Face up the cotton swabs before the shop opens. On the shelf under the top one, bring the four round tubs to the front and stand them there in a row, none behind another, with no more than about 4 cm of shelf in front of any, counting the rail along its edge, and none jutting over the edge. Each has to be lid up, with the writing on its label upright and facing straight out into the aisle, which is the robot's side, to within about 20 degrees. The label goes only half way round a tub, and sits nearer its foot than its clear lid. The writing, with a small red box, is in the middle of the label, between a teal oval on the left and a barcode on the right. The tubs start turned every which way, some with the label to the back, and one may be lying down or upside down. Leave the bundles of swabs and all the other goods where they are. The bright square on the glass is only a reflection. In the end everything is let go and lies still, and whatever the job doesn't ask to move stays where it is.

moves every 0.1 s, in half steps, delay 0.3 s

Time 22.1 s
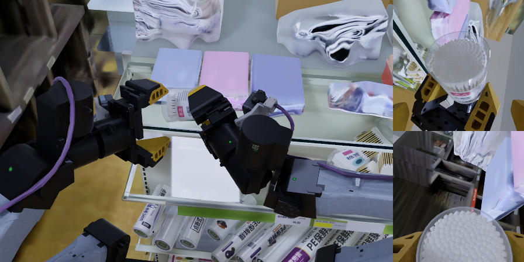C545 R501617388456493589528594521059 L485617377572522566499406533083

R517456493506504521490 L494462521517490487500
R514456492506502521490 L492462521517488487500
R514458492506502521490 L495462518517490488500
R514458492506502521490 L503464511517496488500
R514458492506502521490 L502464512517496488500
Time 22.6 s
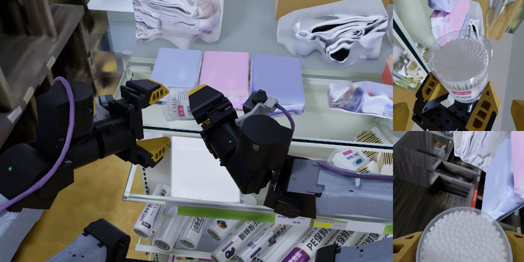C545 R501617388456493590528594521059 L484617378570522568498406533083

R514458492506502521490 L496462520517490488500
R514458492506502519490 L494462521517488488500
R515462493505502517490 L494462521517490488500
R515464493505502517490 L494464521517490488500
R515464493505502517490 L496464520517490488500
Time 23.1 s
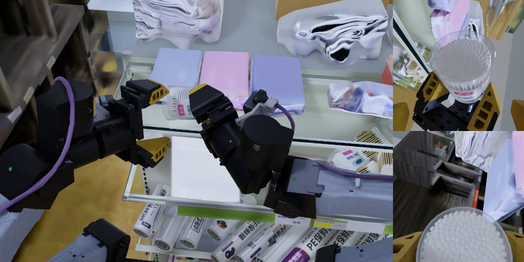C545 R501616388456492590527594522059 L485617377573522565500406533083

R515464493505502517490 L500464515517494488500
R513464494505502517490 L502464512517494488500
R513466494505502515490 L498464515517492488500
R513470494504502513490 L496464520517490488500
R511472497503502511490 L490462524517486488500
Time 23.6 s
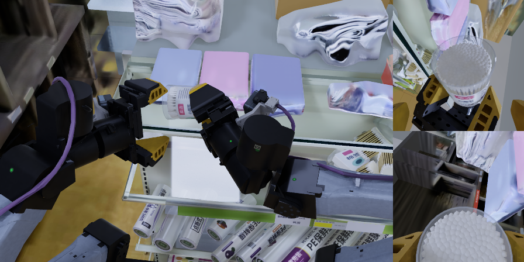C545 R501615388457491590525594522059 L485617377572522565499406533083

R511472497505502511490 L490462524517486488500
R511472495505500511490 L496462520517490488500
R511472495505500511490 L496462520517490488500
R511476495503500510490 L496464520517490488500
R511476495503500510490 L496462520517490488500
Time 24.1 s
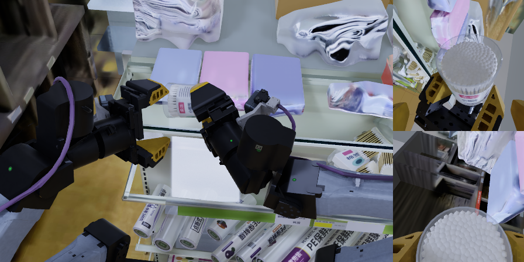C545 R502615388457490590524594522059 L485617377572522565500406533083

R511476495505500509490 L496462520517490488500
R511476495505500509490 L500476534516490483508
R511476495503500510490 L503490545515488479508
R511476495503500510490 L506488540513492479500
R511478495503500510490 L521474529518500482500
R509476495505500509490 L529458527520502483500
R509476495505500509490 L529464535519498486500
